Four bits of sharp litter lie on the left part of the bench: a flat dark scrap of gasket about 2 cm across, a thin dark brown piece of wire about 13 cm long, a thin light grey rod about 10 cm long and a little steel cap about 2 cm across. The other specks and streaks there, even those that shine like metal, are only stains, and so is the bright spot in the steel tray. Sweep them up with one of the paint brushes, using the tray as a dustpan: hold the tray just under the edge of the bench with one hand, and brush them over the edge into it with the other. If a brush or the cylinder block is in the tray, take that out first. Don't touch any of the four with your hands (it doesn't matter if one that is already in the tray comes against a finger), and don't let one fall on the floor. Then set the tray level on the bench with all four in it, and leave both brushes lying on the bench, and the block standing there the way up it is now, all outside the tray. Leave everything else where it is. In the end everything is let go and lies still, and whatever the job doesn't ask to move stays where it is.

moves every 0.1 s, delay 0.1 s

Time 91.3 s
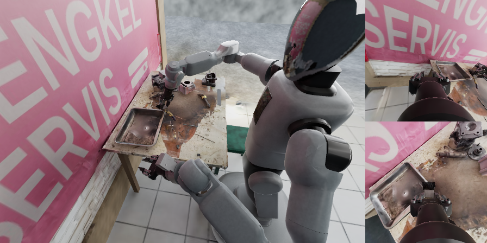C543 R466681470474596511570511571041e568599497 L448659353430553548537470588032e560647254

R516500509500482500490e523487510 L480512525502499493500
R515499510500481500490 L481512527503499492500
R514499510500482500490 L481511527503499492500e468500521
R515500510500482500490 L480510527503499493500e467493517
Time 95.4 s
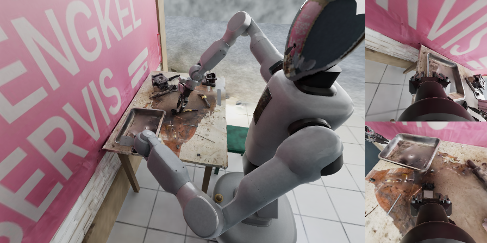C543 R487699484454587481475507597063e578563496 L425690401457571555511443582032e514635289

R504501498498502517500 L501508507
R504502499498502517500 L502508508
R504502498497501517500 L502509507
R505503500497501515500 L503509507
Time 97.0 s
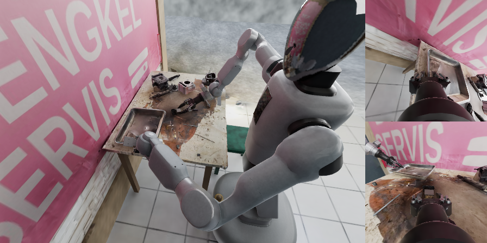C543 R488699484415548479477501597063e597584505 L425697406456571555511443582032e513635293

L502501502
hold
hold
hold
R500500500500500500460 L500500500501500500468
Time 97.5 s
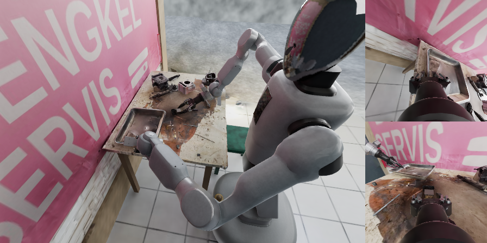C543 R488699484415548479477501597063e597584505 L426697406457571555511443582032e513635293

R500500500500500500460 L500500500501500500468
R500500500500500500460 L500500499500500500480
R500500500500500500461 L499499499500500500490
R500500500500500500461 L499499500500500500489
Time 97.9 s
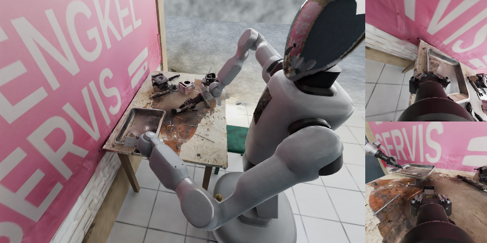C543 R488699484415548479477501597040e597584505 L426697406457571556511443581012e513636293

R500500500500500500461 L499499500500500500489
R500490500 L499488499
R500480500 L499476499
R499474498 L498467501
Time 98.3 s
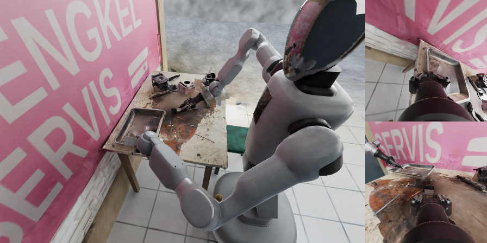C543 R488696485415549480477500597040e603586505 L426695405458572554510444582012e513634292

R499473497e548513500 L498463504
R499473497e567538495 L500464505
R497471498 L499466503
R497479501 L499477503
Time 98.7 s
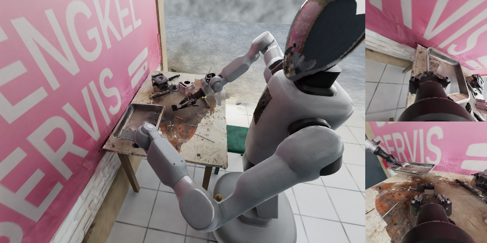C543 R489686485415549480477500597040e621594504 L426683406457572555510444582012e511631291

R497491498e530541489 L499488503
R499498497e524537491 L500497502
R495496495e510522495 L499497502
R496495497 L499497502
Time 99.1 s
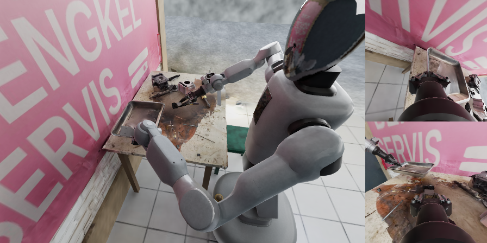C543 R488684485415548480477500597040e631603501 L426681406457572555511444582012e511630291

R500499498 L500497502
R500500498 L500497501
R500500498 L500498501
R500500498
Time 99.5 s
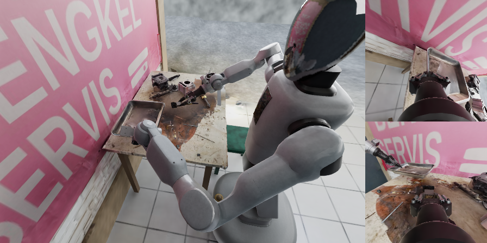C543 R488684484415548480477500597040e631604501 L426680406457571555511443581012e512630289

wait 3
L508500488
L516501477
L521503471
L523502473
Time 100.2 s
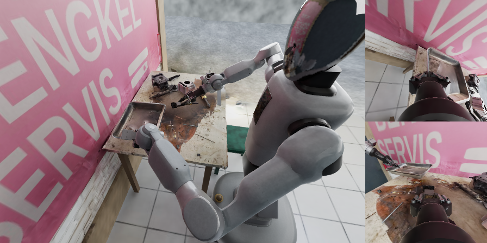C543 R488684484415548480477500597040e631604501 L431681398457571555510443582012e515630282

L524500475
L523501474
L523501473
L523501474500501499490
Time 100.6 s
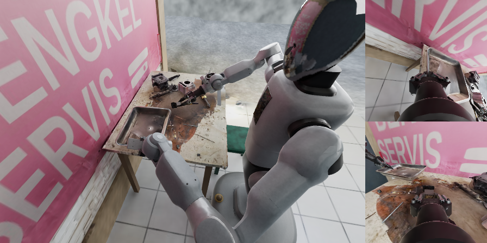C543 R488684484415548480477500597040e631604501 L439681386457571555510443582012e522629270

L522501474
L522501474
L523502473
L523502474500501500490
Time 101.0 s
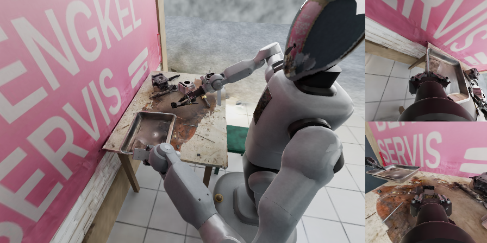C543 R488684484415548480477500597040e631604501 L448682375457572555510443582012e531626258

L523502474
L523502473
L522501473
L522502473
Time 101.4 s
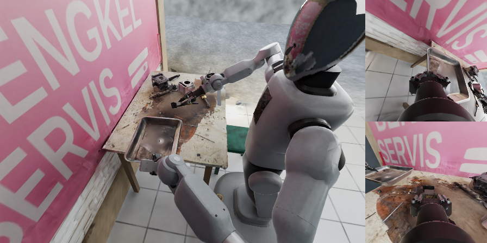C543 R488684484415548480477500597040e631604501 L457682362458571556511443581012e542620247

L522502473
L522503473
L522502473500501500490
L522502472
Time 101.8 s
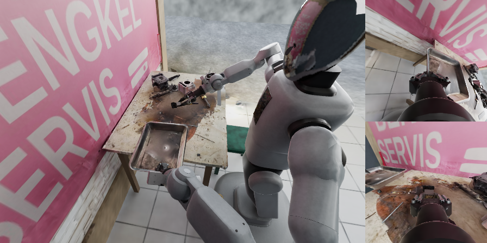C543 R488684484415548480477500597040e631604501 L464682352458571556512442581012e551613240

R504497489503496497490 L523503471
R508493479505492495490 L523504472
R509489474506490495490 L523505472
R510490475505490495490 L523505472
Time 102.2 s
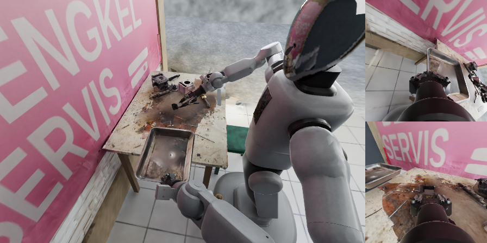C543 R490682477420555475468496595040e632603501 L473682340458571557512442581012e563602234

R509490474505490495490 L523505472
R508490475506491496490 L523505472
R509491474506490496490 L523505471
R510492473506490495490 L524505471499501499490
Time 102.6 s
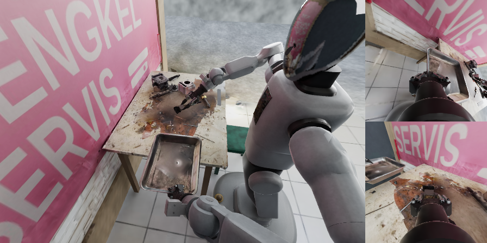C543 R495679467429563468454492588040e633603501 L481683329458571557512442581012e573590231

R509493474506490495490 L524505471
R509493473506490495490 L523505471
R510496474506490495490 L523505470e513465505
R510496473506489495490 L523505470e511464506
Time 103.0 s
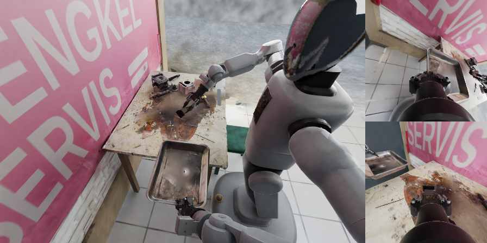C543 R499677456439571465441489580040e629599502 L490684317458571557513442581012e581578232

R510498474506490494490 L522504471
R509498474506490495490 L522504471
R509498473506490495490 L522511469
R510499474506490495490 L521515470
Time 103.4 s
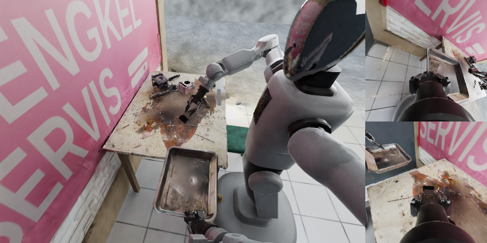C543 R503677445451579463429488569040e621592504 L498685306458571557514443581012e585568234

R510499474506490495490 L518523474
R510499474506490495490 L516528478
R510500474506490495490 L511534485
R510501475506490495490 L508537492
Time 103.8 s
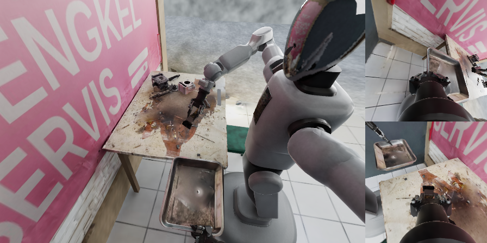C543 R507677434463585463419489557040e608582505 L503694298458571557513443581012e583568234

R510503475506490495490 L505538496
R509503475507490495490 L504538497
R510505475507489495490 L503538498
R509505475506489495490 L503538498
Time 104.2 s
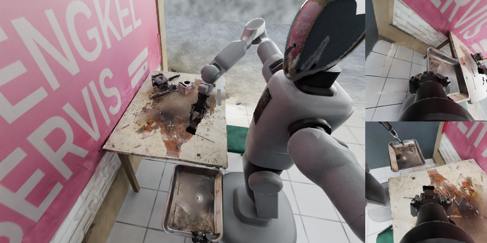C543 R512678423475591466410491543040e592571501 L504709297458571557513443581012e577578232

R509507476506490495490e452464478 L504535504
R508507476506490495490e450462472 L505532509
R508508481507491495490 L507519519
R505506484505493497490 L508507522
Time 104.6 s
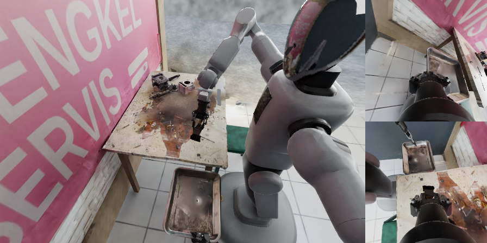C543 R516681413487595471404496529040e575559493 L504720301458571556513444582012e573587231

R504505486504494498490e471479475 L508500523
R501503492502497499490e480476476 L506501515
R500502496503497499490 L505501512
R501503496503498499490 L504502511
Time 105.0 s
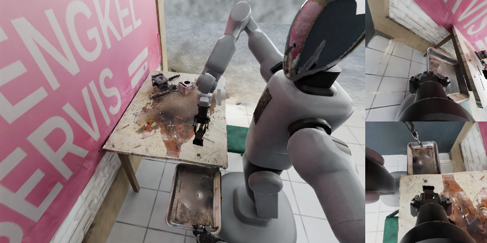C543 R518682408492596475403498522040e564551483 L506720307458572556513443582012e572590231

R501502494502497499490e485484479 L505501514
R501502494501497499490e486481476 L504501511
R498502499 L503501508
R499502499502499499490 L503501507
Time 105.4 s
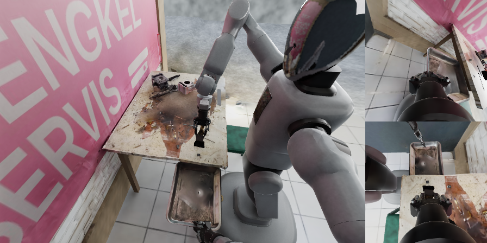C543 R519683406495597476402499519040e559546476 L507720311458571556513443581012e572591231

R500502497e490488482 L503500508
R499501496501498500490e490486480 L503500508
R499501499 L503501508
R499501499501499500490 L503501505
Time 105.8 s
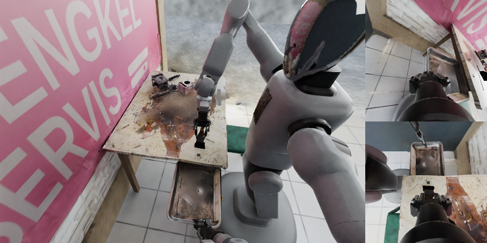C543 R520684404496597477401500517040e556543471 L507720313458571556513443581012e571591231

Re496495492 L502501503
Re498495493 L502501502
R498500502 L502501501
R497500502 L502501501
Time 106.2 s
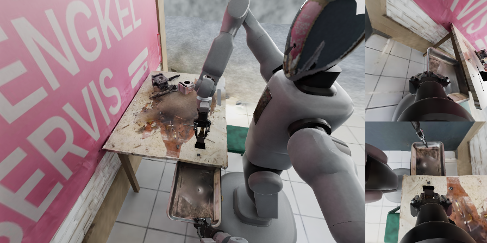C543 R520684404497597477401501516040e555542469 L507719314458571556513443581012e571592231

R498500501 L502501501
L502501501
L502501501
L502501501
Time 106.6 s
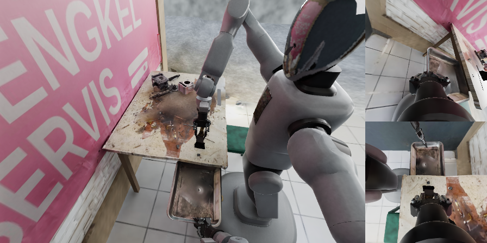C543 R520684404497597478401500516040e555542469 L507719314459571556513443581012e571592231

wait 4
R500509499
R499517498
R501522498
R500522498
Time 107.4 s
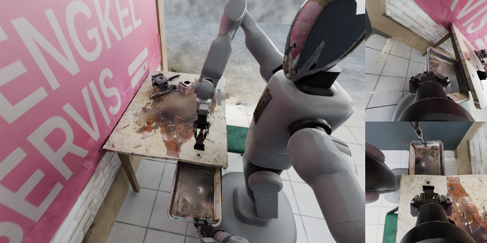C543 R519689403496597477401500516040e552544468 L507720314459571556513443581012e571592231

R499513489e483506486
R498505479e483501481
R497501475
R497501475
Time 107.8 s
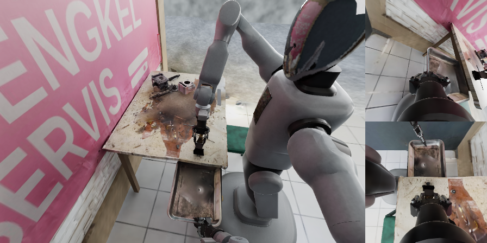C543 R518692397496597478401500517040e545547463 L507720314459571556513443581012e571592231

R496501474
R496500474
R496500474
R496500475
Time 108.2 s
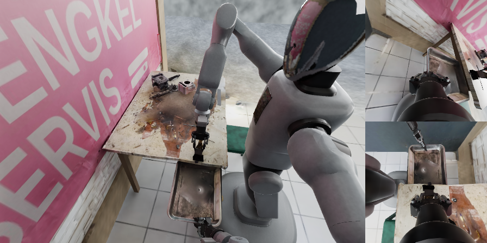C543 R517693387497597478401500517040e541548457 L507720314459571556513443581012e571592231

R497500484
R499491493
R499482497
R499477495e511481495
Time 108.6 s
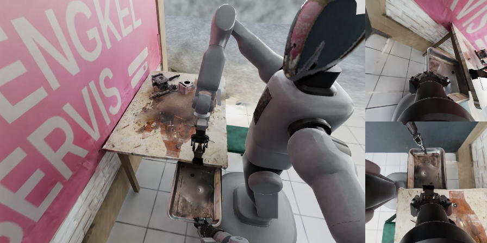C543 R516689383497597478401500517040e540547454 L507720314459571556513443581012e571592231

R500477495e512480494
R500487498
R500496499
hold
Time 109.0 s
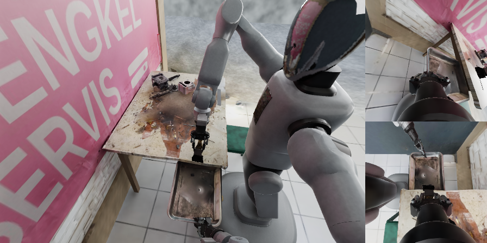C543 R515684382496597478401500517040e543542454 L507720314459571556513443581012e571592231

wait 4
R504500513
R508500526
R510500534
R510500533
